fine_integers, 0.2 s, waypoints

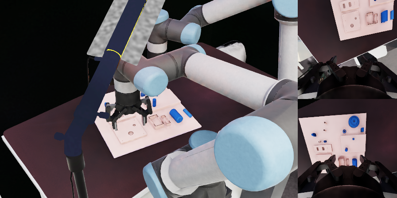R 432 67 146, 1 0 -100, -32 -95 -1, 85. L 247 351 200, -1 -1 -100, -44 -90 1, 85. Camera -401 825 925, 60 -52 -61, -66 -76 -1
43178,6741,14602,-30961,5055,-147,8500,24651,35083,20037,30514,-7136,-88,8489

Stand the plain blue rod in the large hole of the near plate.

43288,7319,8594,-31141,4004,46,8500,22816,37073,18359,30764,-5953,-86,8489
